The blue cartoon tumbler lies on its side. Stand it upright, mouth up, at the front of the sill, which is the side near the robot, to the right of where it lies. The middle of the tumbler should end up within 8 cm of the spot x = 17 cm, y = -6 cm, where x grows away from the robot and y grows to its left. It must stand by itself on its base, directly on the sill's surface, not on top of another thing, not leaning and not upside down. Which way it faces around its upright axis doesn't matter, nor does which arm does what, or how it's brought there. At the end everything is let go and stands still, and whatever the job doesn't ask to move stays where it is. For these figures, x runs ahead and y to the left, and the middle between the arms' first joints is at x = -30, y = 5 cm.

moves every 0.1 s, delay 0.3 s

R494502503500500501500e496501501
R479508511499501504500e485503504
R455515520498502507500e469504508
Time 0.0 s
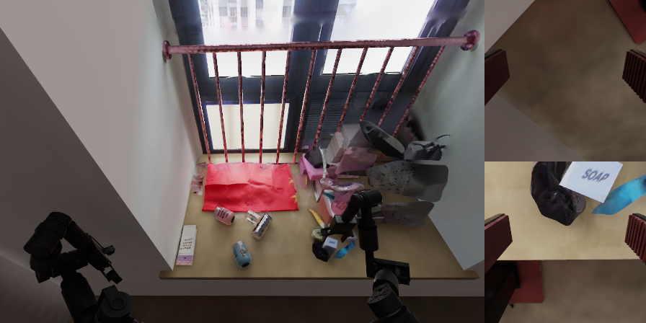C545 R612789382497600501600503497087e639757334 L373733324503600492574493434087e325706321

R430521527497501509500e452504511
R409524529497499508500e438500513
R391526526497497507500e428495512
R378524519498493504500e420488510
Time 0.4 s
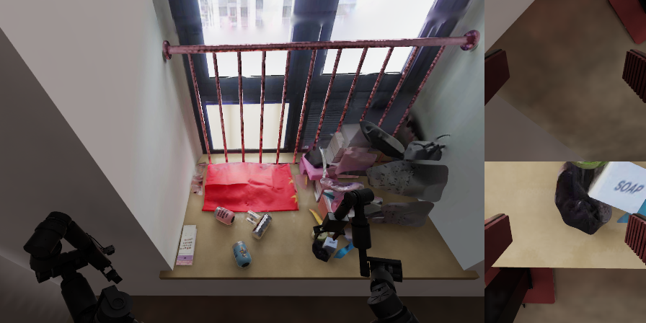C545 R599793388490600499599510495087e629757336 L373733324503600492574493434087e325706321

R371521509501490500500e416481505
R372515499505487496500e417474499
R380509492508484493500e421469493
R393503488511484492500e428467488
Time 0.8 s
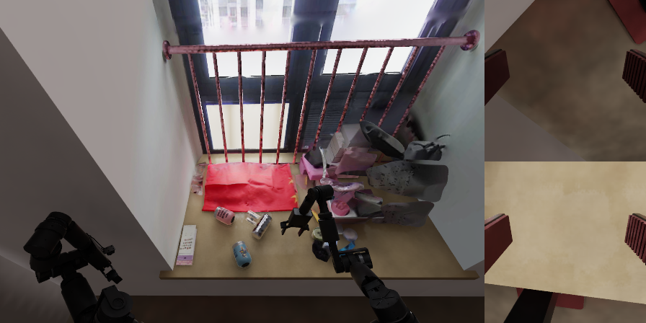C545 R554803398483599497599517501087e601755340 L373733324503600492574493434087e325706321

R409498486513484492500e439469484
R428495486514486492500e452473483
R449494490512489493500e465478485
R471496494507493496500e480487490
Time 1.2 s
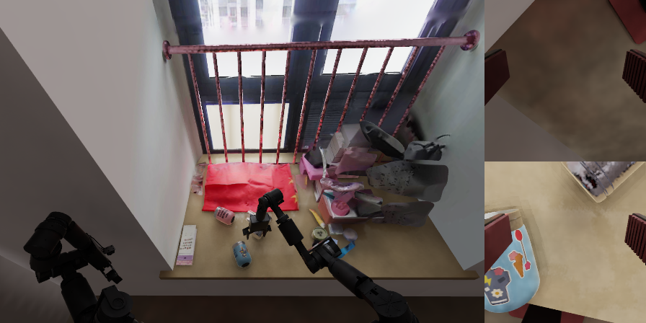C545 R508806396492599507597506522087e571743338 L373733324503600492574493434087e325706321

R490499498503497498500e492495496
hold
R502502500
R502502500
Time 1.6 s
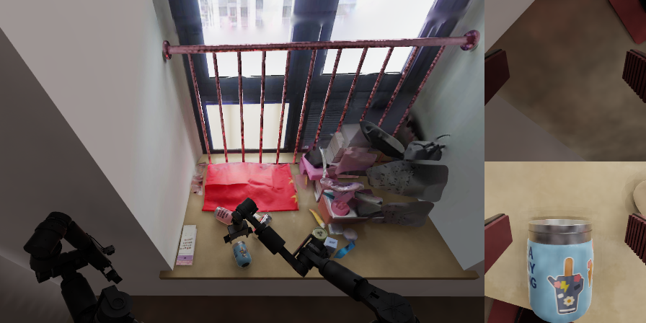C545 R489803393497598520593495535087e557735333 L373733324503600492574493434087e325706321

R502502501
R502501501
hold
hold
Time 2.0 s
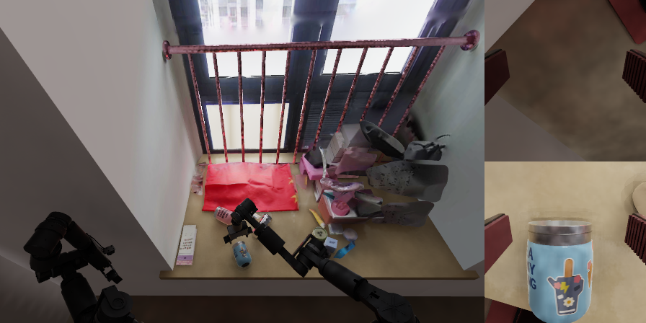C545 R489803393498598521593495536087e557735333 L373733324503600492574493434087e325706321

hold
R499506498
R499511496499501500500
R499513496
R499513496e507502505
R499514497e509501507
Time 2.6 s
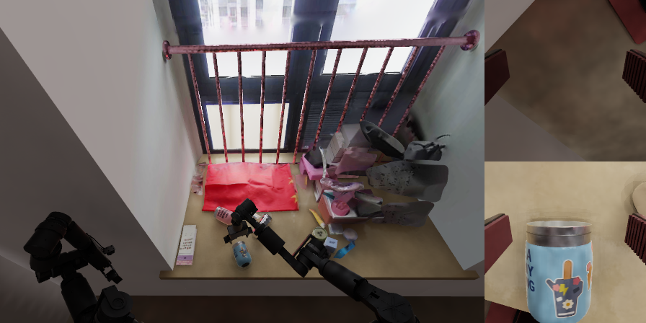C545 R489804393498598521593495536087e557735333 L373733324503600492574493434087e325706321

R501515499
R500513499
R500513498
R501514498e506501504
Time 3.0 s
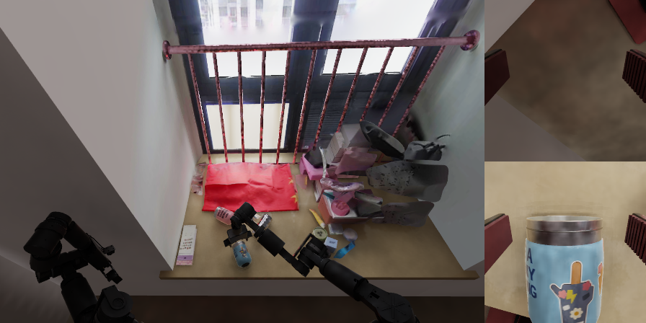C545 R488811391498598520594495535087e559736334 L373733324503600492574493434087e325706321

R500514499e507500505
R502514501
R501513500
R501513500
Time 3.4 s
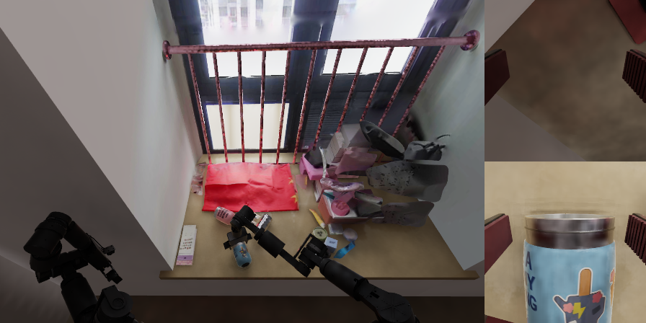C545 R488816390498598520594495535087e560738334 L373733324503600492574493434087e325706321

R501513500
R501512500e505499504
R501510500e505497506
R501507501
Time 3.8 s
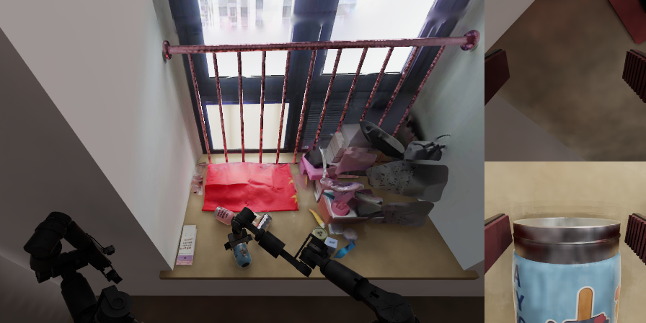C545 R489821391498598520594495535087e561738334 L373733324503600492574493434087e325706321

R501505501
R500503500500501501479
R500501500500501501479
R500500500500500500484
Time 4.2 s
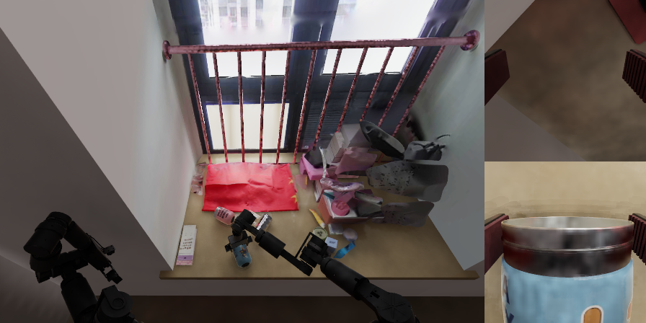C545 R489825391498598520594495535087e562738335 L373733324503600492574493434087e325706321

R500500500500500500489
R500500500500500500489
R500500500500500500489
R503493500501500499490
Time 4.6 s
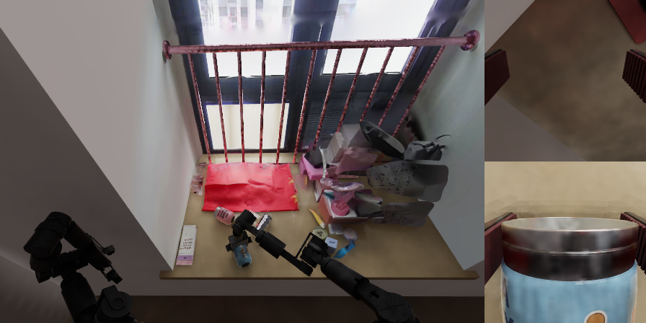C545 R489826391498598520594495534078e563739335 L373733324503600492574493434087e325706321

R507486500502501498490
R521475500508503496490
R533468501513505493490e523508511
R539466501515505492490e522504512
R540465502516505491490
R538464502516506492490
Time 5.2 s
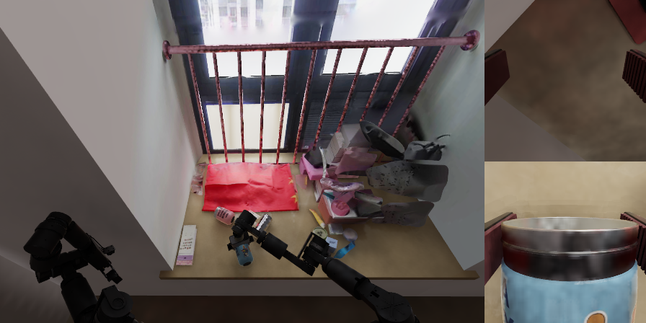C545 R494818391503596527595489529078e566740336 L373733324503600492574493434087e325706321

R538465501515506492490
R538465501515506492490
R538464500516506492490
R522479500509503495490
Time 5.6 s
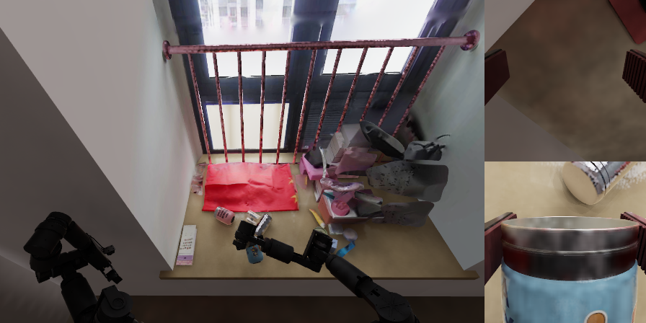C545 R511804391517587546595473516079e572741339 L373733324503600492574493434087e325706321

R506493501503500498490
hold
hold
hold
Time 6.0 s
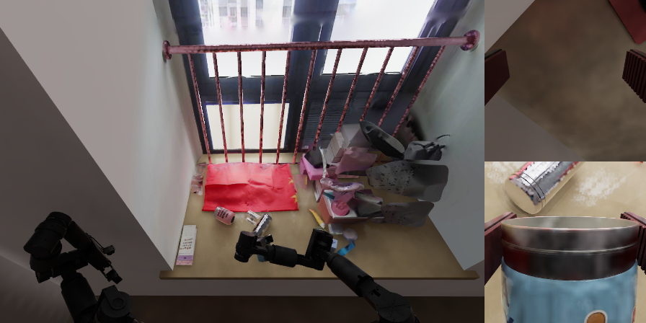C545 R523793390528577558593463504079e575740341 L373733324503600492574493434087e325706321

hold
R502501501e500500500
R505502503503501499490e502501500
R510504505507503498490e503502500
R515506508511504497490e505503500
R519507510514503497490e508504500
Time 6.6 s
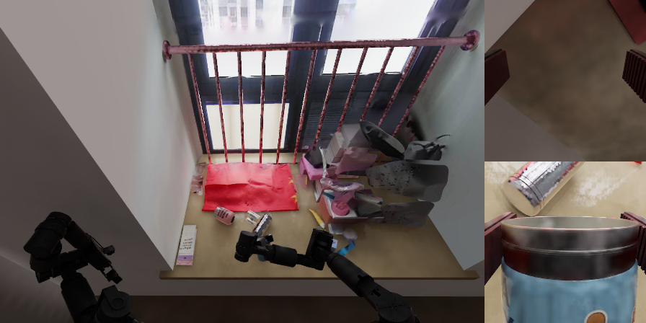C545 R523793391529576559593462504079e575740341 L373733324503600492574493434087e325706321

R522506512517502497490e510505501
R523504513520502497490e511506501
R522502514523500498490e511506501
R520500514524497500490e513505501
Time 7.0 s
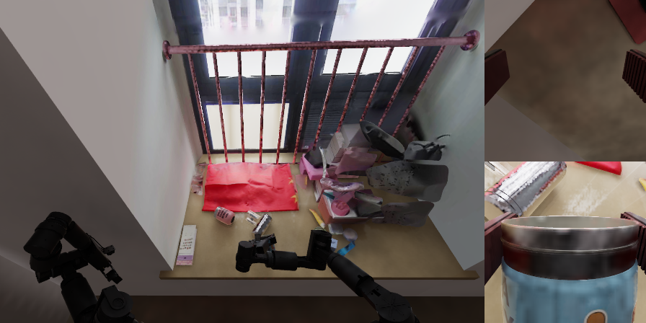C545 R529795394534566567591460493079e577741341 L373733324503600492574493434087e325706321

R517498513525494501490e515505502
R514496511525491502490e514504502
R509495508524488503490e514504503
R505495504523485505490e514503503
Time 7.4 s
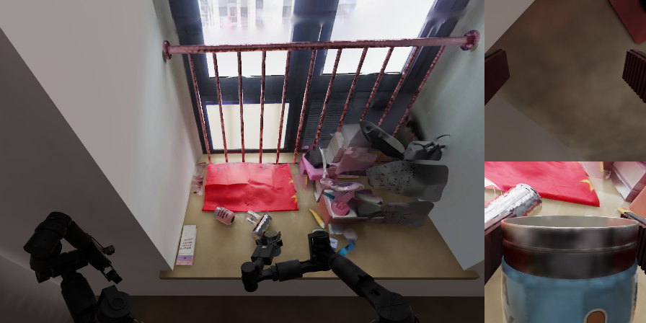C545 R538795401534537587592466479079e582744342 L373733324503600492574493434087e325706321

R500496499521482506490e514502503
R497497495518479506490e514502504
R494499491514478507490e513500504
R493501487511477507490e512500504
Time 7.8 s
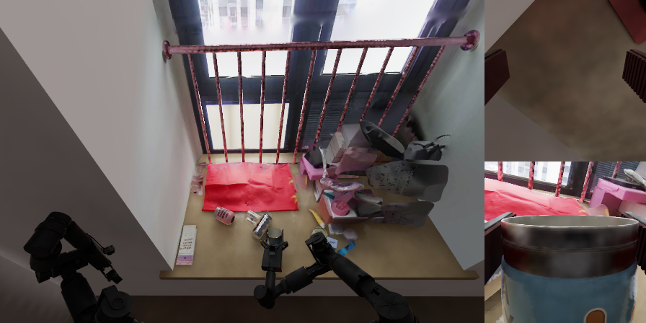C545 R541792403515507599597481486079e588745343 L373733324503600492574493434087e325706321

R492503484508477506490e510500503
R492505482506478505490e509500503
R493506482504480504490e507500502
R495507483502483504490e506500502
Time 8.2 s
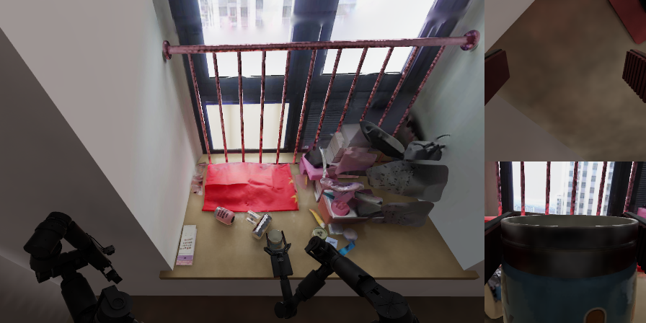C545 R538792399484487598599494515079e593745344 L373733324503600492574493434087e325706321

R497507484500486503490e505499502
R497505487500489501490e503499502
R499503493500494500490e502499501
R500501498e501500500
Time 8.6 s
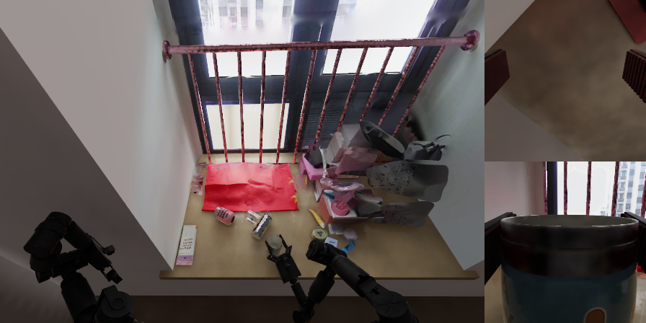C545 R535794392460481590591499541079e596745345 L373733324503600492574493434087e325706321

hold
hold
hold
hold
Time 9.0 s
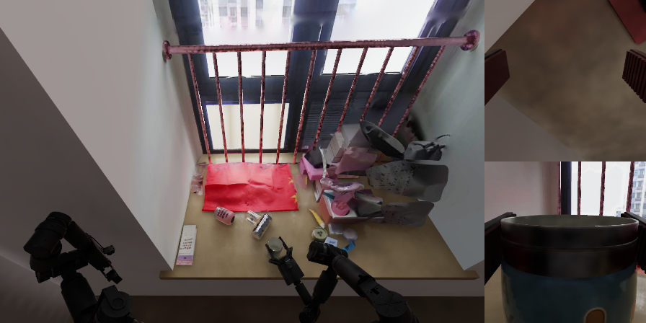C545 R535796390453481586588500548079e597745345 L373733324503600492574493434087e325706321

R500501500
R500502500
R500503499
R500503499
R500503500
R499503500
R500503500
R500502500
R500502500
